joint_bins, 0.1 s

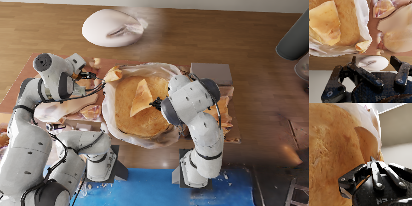R joints 76 23 -53 -155 123 107 -57, 367 5 190, 20 88 -42, 34 34 88, 3. L joints 0 -63 11 -161 6 126 2, 347 364 500, 47 -2 -88, -1 100 -3, 87. Camera -195 -38 1245, 48 2 -88, 5 -100 1

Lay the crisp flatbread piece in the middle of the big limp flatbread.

126 132 131 130 130 127 127 1 128 128 128 128 128 128 128 254
